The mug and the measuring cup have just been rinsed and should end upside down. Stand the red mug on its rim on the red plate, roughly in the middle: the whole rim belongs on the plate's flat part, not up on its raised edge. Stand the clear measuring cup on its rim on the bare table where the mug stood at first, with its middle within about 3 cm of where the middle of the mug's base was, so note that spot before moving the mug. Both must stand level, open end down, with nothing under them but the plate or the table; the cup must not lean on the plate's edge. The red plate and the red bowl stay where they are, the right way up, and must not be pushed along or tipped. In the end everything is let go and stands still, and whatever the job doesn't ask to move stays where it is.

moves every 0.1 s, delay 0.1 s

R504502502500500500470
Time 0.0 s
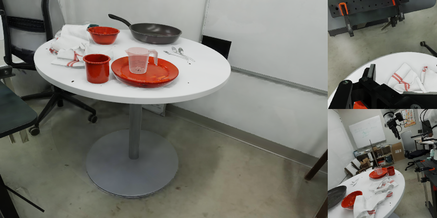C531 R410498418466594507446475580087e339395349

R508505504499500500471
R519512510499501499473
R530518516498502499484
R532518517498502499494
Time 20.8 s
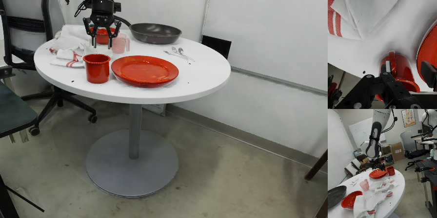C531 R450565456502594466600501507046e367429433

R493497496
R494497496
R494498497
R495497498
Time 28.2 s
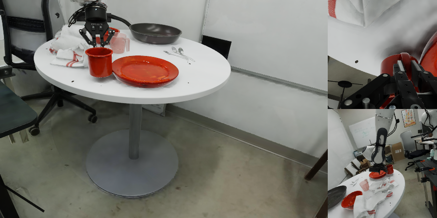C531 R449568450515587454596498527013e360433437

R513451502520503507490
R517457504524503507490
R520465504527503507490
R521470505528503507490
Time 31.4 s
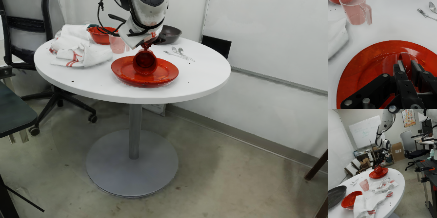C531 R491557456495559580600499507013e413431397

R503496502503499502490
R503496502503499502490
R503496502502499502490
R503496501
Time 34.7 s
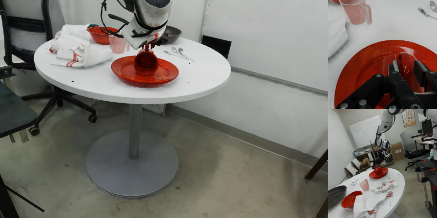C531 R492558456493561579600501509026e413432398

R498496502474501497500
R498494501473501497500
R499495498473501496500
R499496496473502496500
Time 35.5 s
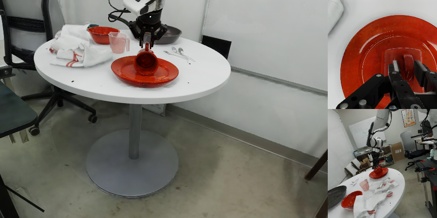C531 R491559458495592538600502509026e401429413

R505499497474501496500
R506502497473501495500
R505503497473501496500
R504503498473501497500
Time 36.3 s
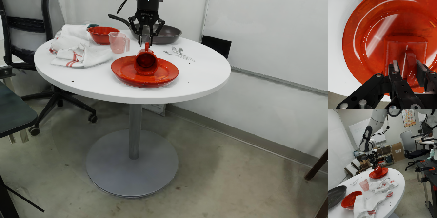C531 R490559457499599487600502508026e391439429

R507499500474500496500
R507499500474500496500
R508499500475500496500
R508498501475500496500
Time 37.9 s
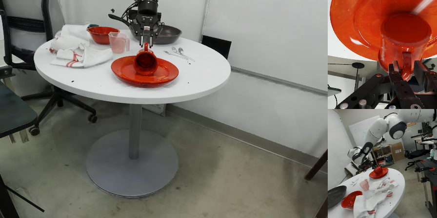C531 R491558458505577436600500508023e394469436

R502500499500500500477
R501501499500500501488
R500501500500500501488
R500501500500500501488
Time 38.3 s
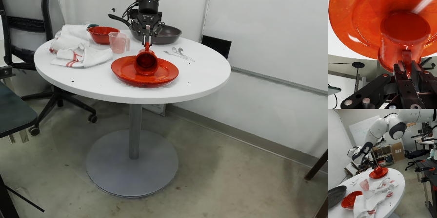C531 R492558457505577436600500507012e395469435

hold
hold
hold
hold
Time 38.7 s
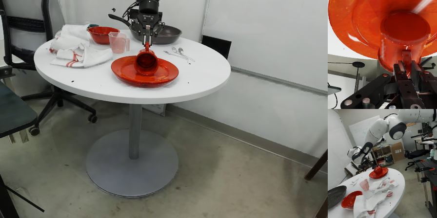C531 R492558457504576436600500507012e395469435

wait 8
R499498500
R499495500
R499488499503500500490
R499480498505500501490
R499473495512500501490
R498468493518500502490
R494469490524500502490
R488471486527501504490
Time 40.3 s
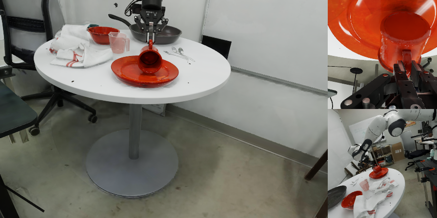C531 R495554457505582443600499508013e394462435

R484478483529501504490
R481484482529501505490
R479490483530501504490
R478494484530501504490
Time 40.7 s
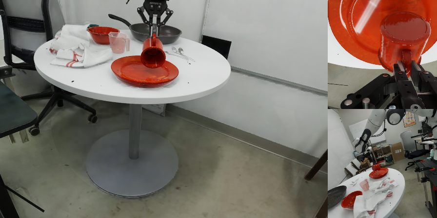C531 R497549453503594466600499508013e391445431

R480496485530501504490
R482496486530501504490
R484496486530501503490
R486496487530501502490
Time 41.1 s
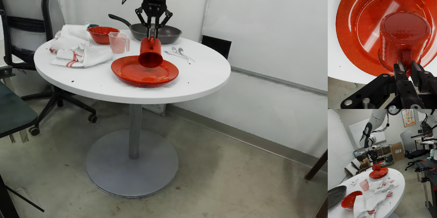C531 R496550450500600493600501508013e392433424

R487497487530501502490
R487498488530501502490
R488500488529501502490
R489502488528501501490
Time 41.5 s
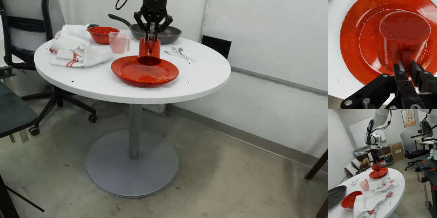C531 R495552447496597523600502508013e398427413

R490505488527501501490
R490507489527501501490
R489509490526501502490
R489510491526501502490
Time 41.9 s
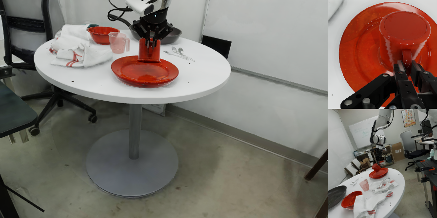C531 R495555444495585553600501509013e406426403

R491512492524501502490
R492516493522502503490
R492518495518502503490
R494518497516501503490
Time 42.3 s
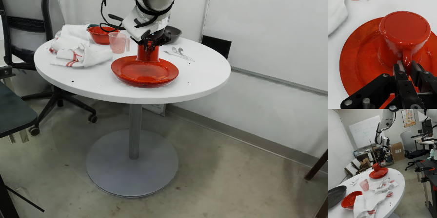C531 R494557443494571570600500509013e411428395

R496518499513501502490
R497518500511501502490
R497519499507501502490
R497519499504501502490
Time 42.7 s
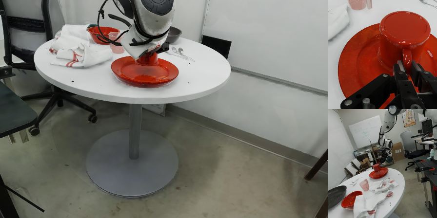C531 R494562442493559580600499509013e417434391

R497518499502501502490
R496515500
R496514500
R496513499
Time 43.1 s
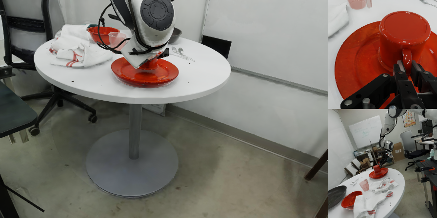C531 R494565443493558581600499510013e419438391

R496514498
R495513497
R495511496
R495509496
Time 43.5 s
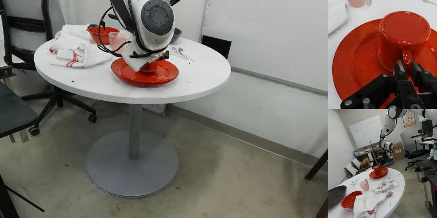C531 R494567443492558581600499510013e420439391

R495507496
R495506497
R495505497
R496503497
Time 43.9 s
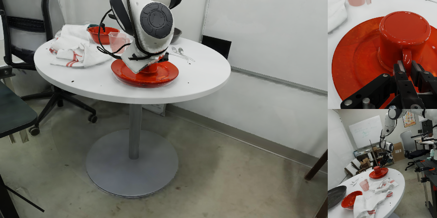C531 R494569443493557582600500509013e420440391

R496501498
R497500498
R498499498
R498498498
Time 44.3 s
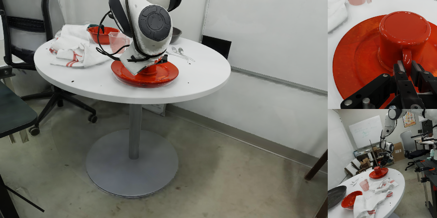C531 R493570442493557582600501508013e420440391

R499498499
R499497500
R499497501
R499497501
R499497501
R498498501
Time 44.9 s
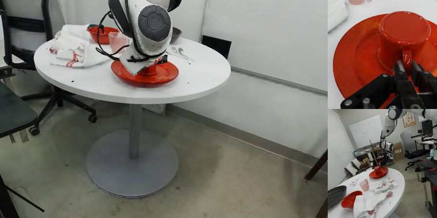C531 R493570442493558581600501508013e420440391

R498499501
hold
hold
hold
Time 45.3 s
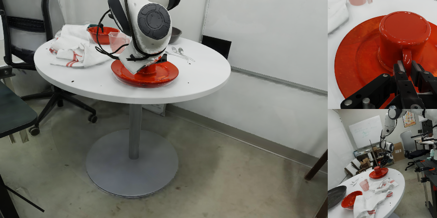C531 R493569442493558581600501509013e420440391

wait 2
R501502500
R501504500
R501504500500501500534
R501504500500500500534
R501504500500500500532
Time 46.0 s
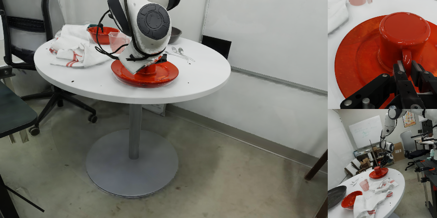C531 R493569442493557582600501508023e420440391

R501504499500500500523
R501504499500500500514
R501504499
R501504499
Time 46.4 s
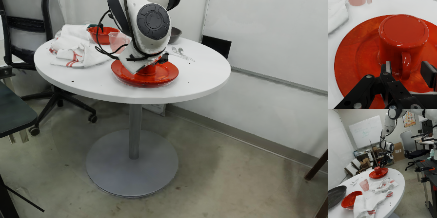C531 R493569442493557582600501508046e420440391

R501504499
R501504499
R501504499
R501503500
R502502500
R502501500
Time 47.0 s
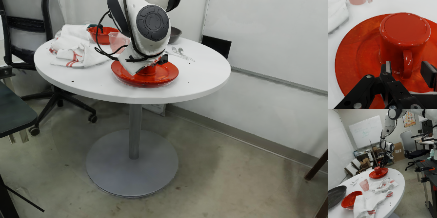C531 R492570442493558581600501508046e420440391

R503498498500500499512
R503496495500500499512
R502488491500499499509
R501480486500498499500
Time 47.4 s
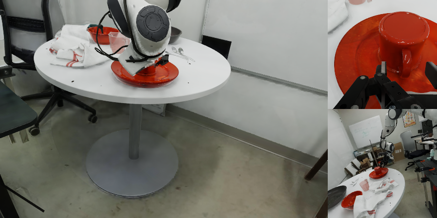C531 R493570441493558581600501507059e420440391

R495467498500493499500
R488457511499488499500
R483456527498485500500
R480461537497485500500
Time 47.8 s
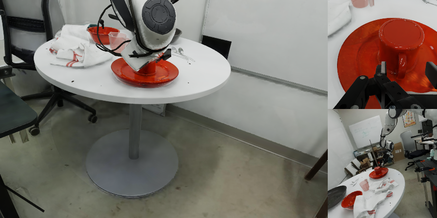C531 R493562442489557581599498515059e419437391

R478468543496485501500
R477478546496484501500
R477484546496484502500
R479489545496484502500
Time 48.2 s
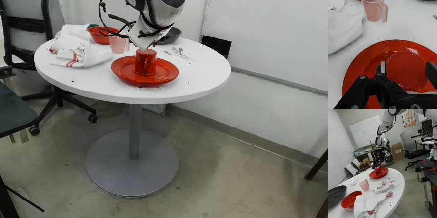C531 R489554454479558578596497528059e416434394

R485493530496488502500
R487499530496488502500
R487504532496487502500
R485507539496485502500
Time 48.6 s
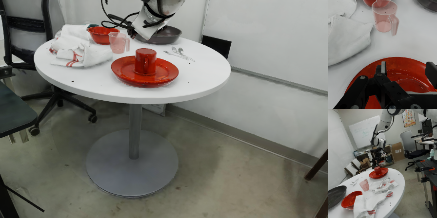C531 R484552465469560574591497541059e414435398

R489507531496489502500
R489511534496488501500
R488513535496487501500
R487514540495485501500
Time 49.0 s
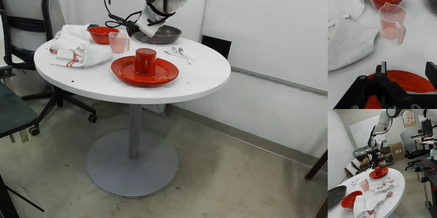C531 R480554476460561569585497553059e415440403

R491512531495489501500
R491514533495488501500
R491514533496488501500
R491514534496487501500
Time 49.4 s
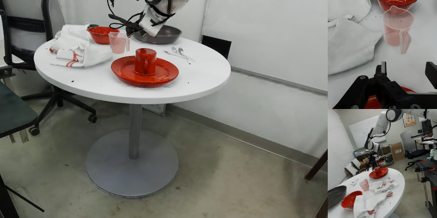C531 R476557485453562563579497561059e416447407

R493513529496489501500
R494512526495491501500
R495510522495492500500
R496508518496493500500
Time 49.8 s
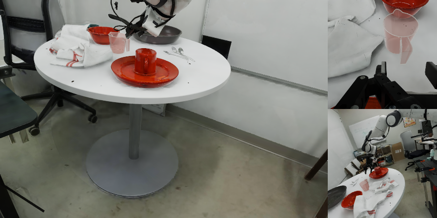C531 R474560494447562557572498569059e417456411

R497506516496494500500
R498505513496495501500
R498504511496496501500
R498503510496496501500
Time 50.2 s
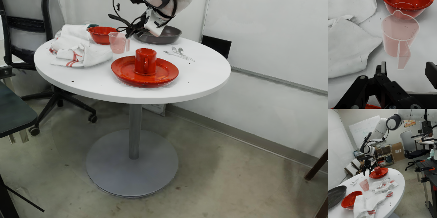C531 R473562498444563554568498573059e417462412

R497503510496496500500
R497503510496496500500
R497503508496497500500
R498502506496498500500
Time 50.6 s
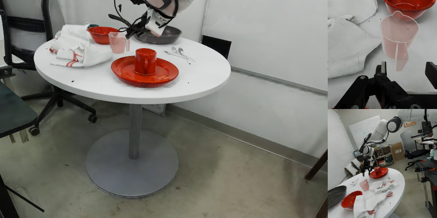C531 R472562500442563552566498575059e417466413

R498501503496499500500
R498500502496499501500
R498499501496499501500
R498499501496499501500
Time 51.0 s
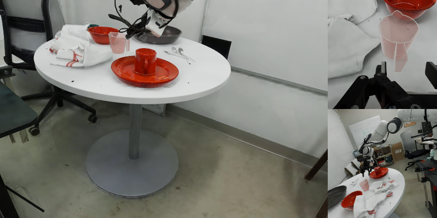C531 R472563501442563552565498576059e417468413

hold
hold
hold
hold
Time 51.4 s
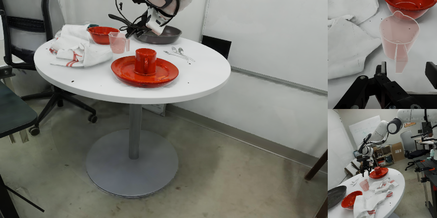C531 R472563502441564549565501576059e417469413

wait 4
R499502501
R497504502
R492509505
R488513508
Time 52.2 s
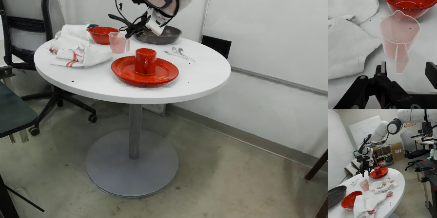C531 R471563502441564549565502576059e417469414

R487514509
R488515510
R491513509
R494512508501502498500
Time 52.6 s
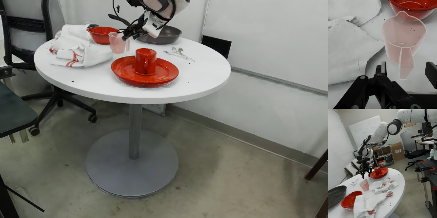C531 R467567504439564548564503577059e416471415

R495510507502502498500
R497508505502502498500
R497507506502502498500
R496508506502502498500
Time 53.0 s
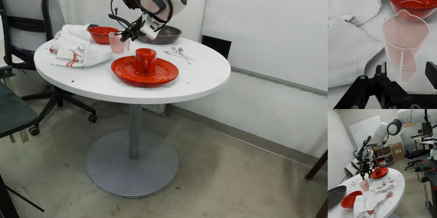C531 R466569505440564548564503577059e416471416

R497507506502502498500
R497507506502502498500
R498506505502502498500
R499504504502502498500
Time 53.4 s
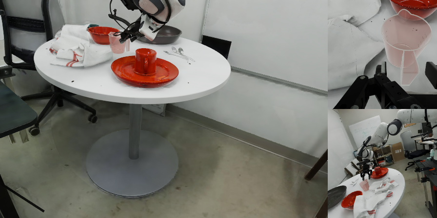C531 R464570506440564548564503577059e415471416

R500503504502502498500
R500503504502502498460
R500502503502502498460
R500502503502502498460
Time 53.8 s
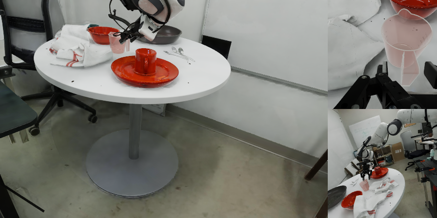C531 R464571506440564548564503576051e415471416

R500501502502501499460
R499499501502500499465
R500497500502500499475
R500497499501500499477
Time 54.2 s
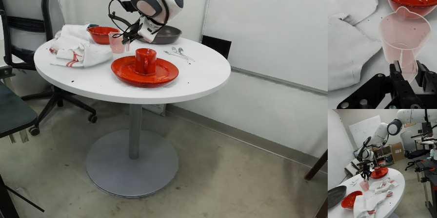C531 R464572507441564550565501576023e415471417

R500497499501500499477
R499497499500500500477
R499497500
R499498500
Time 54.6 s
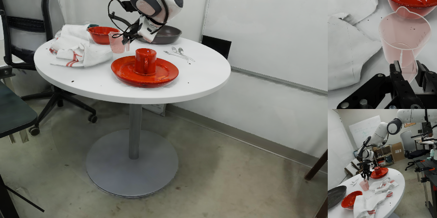C531 R464571507442564550566501576023e415470417

hold
hold
hold
hold
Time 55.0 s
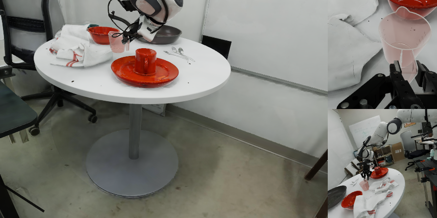C531 R464571507442564550566501576023e414468417

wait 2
R501497500
R501494501
R501483501
R500472500
R499461499
R497454497
R495451490495499500490
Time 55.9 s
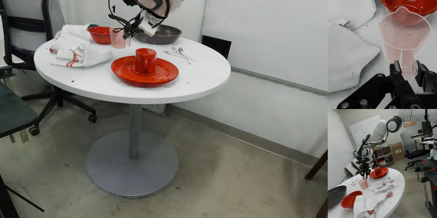C531 R466564508443564551566499575023e414465417

R494452483491498499490
R492458470484496497490
R491463460478495495490
R490470454475494493490
